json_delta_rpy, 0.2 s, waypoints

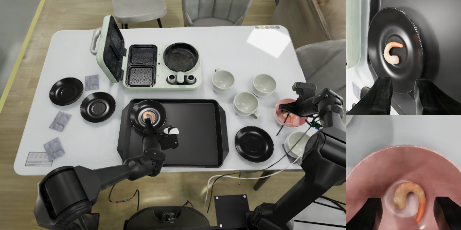R 403 -494 60, 31 -2 -95, -12 -99 -2, 48. L 315 79 83, 72 14 -69, -67 -13 -73, 20. Camera 7 -13 856, 44 1 -90, -1 -100 -1

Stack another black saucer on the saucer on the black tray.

{"right": {"position": {"x": -1.2, "y": 18.8, "z": 51.2}, "rotation": {"roll": -0.8, "pitch": 0.0, "yaw": -0.4}, "grip": 0.59}, "left": {"position": {"x": 11.3, "y": 49.0, "z": 12.7}, "rotation": {"roll": -0.2, "pitch": 0.9, "yaw": -0.2}}}
